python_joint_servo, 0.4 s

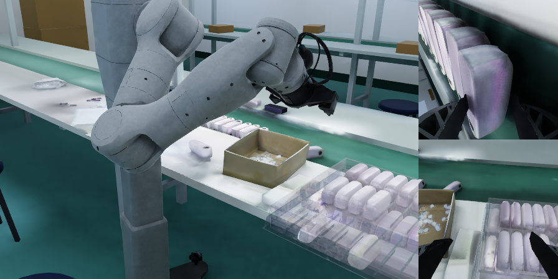R joints -132 -63 168 -130 15 48 83, 252 -403 287, 74 30 -60, 38 -92 1, 82. L joints -104 32 121 -35 100 -44 61, 404 462 11, 62 -60 -50, -16 53 -83, 43. Camera -390 -1051 557, 46 81 -36, 87 -50 0
right.servo_j([-2.300, -1.102, 2.928, -2.262, 0.264, 0.843, 1.442])
right.gripper.move(0.082)
left.servo_j([-1.822, 0.558, 2.116, -0.618, 1.751, -0.769, 1.064])
left.gripper.move(0.043)

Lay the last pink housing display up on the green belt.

left.servo_j([-1.816, 0.549, 2.112, -0.628, 1.746, -0.772, 1.061])
left.gripper.move(0.058)
